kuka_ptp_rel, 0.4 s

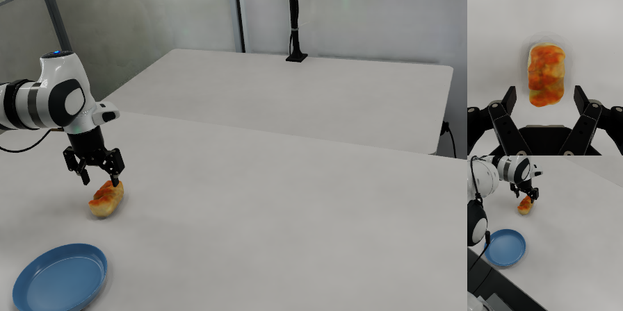R joints 13 13 8 -112 -3 124 5, 558 203 72, -2 0 -100, 29 -96 -1, 80. Camera -13 -629 731, 68 49 -55, 51 -85 -12

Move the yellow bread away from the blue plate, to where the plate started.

PTP_REL {A1 0.15, A2 2.26, A3 -0.17, A4 -1.25, A5 -0.54, A6 3.47, A7 0.39}
GRIP(50.0)
